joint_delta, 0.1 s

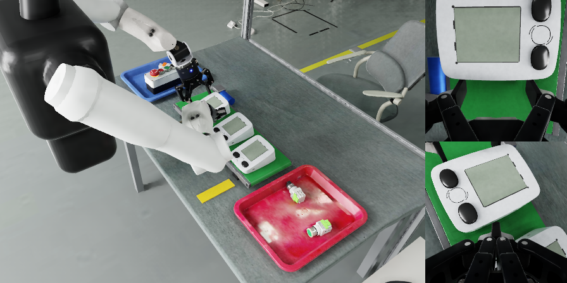R joints -46 -9 85 -76 60 14 36, 434 45 65, 55 43 -71, 82 -43 37, 0. L joints -62 26 -93 -71 -52 -28 -33, 455 166 64, 26 -24 -93, -97 -4 -26, 78. Camera -60 -775 870, 37 62 -69, 86 -52 0

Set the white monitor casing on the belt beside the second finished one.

R503506501504500497489500 L504494500503497499511499
